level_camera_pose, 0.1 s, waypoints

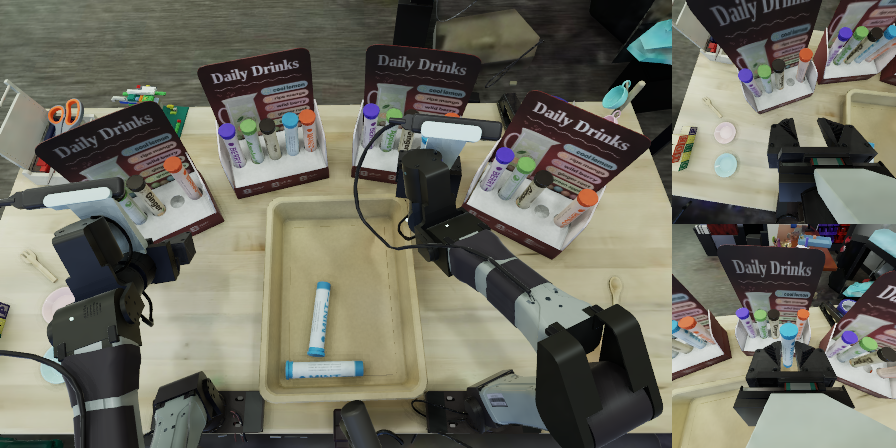R 165 669 462, 17 42 89, 99 -5 -16, 26. L -316 658 281, -10 71 70, 99 1 14, 49. Camera 844, -1 90 43, 100 2 0
R541667365517542589599495484026 L421665320490571570599501514049

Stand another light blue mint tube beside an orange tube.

R542660368517533593598500482009 L421665320489571570599501514050
